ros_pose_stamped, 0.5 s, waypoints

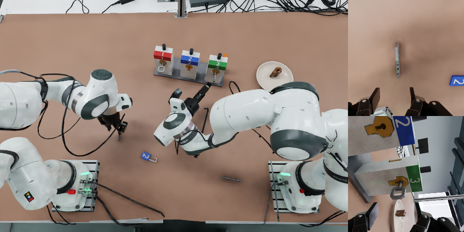R 402 -111 141, 77 -61 -17, 3 -24 97, 62. L 203 328 96, -30 11 -95, -36 -93 1, 52. Camera -43 32 1043, 32 2 -95, 0 -100 -2
right_pose: {position: {x: 0.4020, y: -0.1105, z: 0.1411}, orientation: {x: 0.716, y: 0.273, z: 0.329, w: 0.552}}
right_gripper: {position: 0.0617}
left_pose: {position: {x: 0.2028, y: 0.3285, z: 0.0958}, orientation: {x: -0.970, y: 0.182, z: 0.161, w: 0.024}}
left_gripper: {position: 0.0524}

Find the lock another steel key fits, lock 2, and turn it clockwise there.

right_pose: {position: {x: 0.4146, y: -0.1247, z: 0.1311}, orientation: {x: 0.618, y: 0.344, z: 0.342, w: 0.619}}
right_gripper: {position: 0.0621}
left_pose: {position: {x: 0.2030, y: 0.3283, z: 0.0957}, orientation: {x: -0.970, y: 0.182, z: 0.161, w: 0.024}}
left_gripper: {position: 0.0522}
